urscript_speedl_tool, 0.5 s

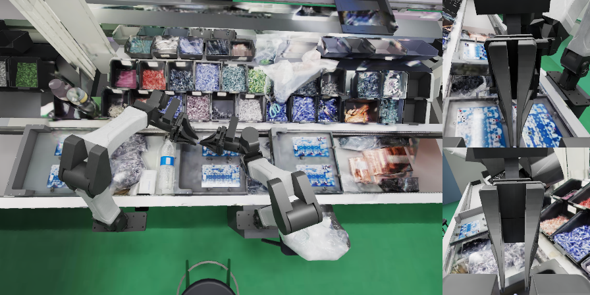R -29 730 253, -96 9 25, 27 24 93, 3. L -61 728 262, 93 21 -30, -26 -21 -94, 25. Camera 956, 6 95 31, 100 -6 0

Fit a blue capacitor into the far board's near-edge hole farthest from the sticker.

speedl(in_tool([-0.029, 0.045, 0.009, -0.49, -0.21, 0.44]), a=5) # right
rq_move(255) # right
speedl(in_tool([0.019, 0.005, -0.036, 0.00, -0.03, 0.01]), a=5) # left
rq_move(171) # left
